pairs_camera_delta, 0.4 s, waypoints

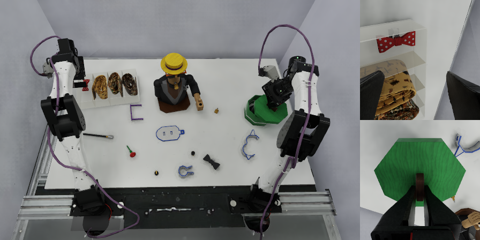R 389 -68 995, -23 22 95, -78 54 -32, 12. L -461 -210 1092, -37 3 93, -14 -99 -2, 85. Camera 962, 3 -50 -87

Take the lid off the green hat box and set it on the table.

R: position x=+31 y=+66 z=-26 rotation rx=-0.4 ry=+1.3 rz=+2.5 grip=-12 | L: position x=+0 y=+0 z=+0 rotation rx=+0.0 ry=+0.0 rz=+0.1 grip=+1
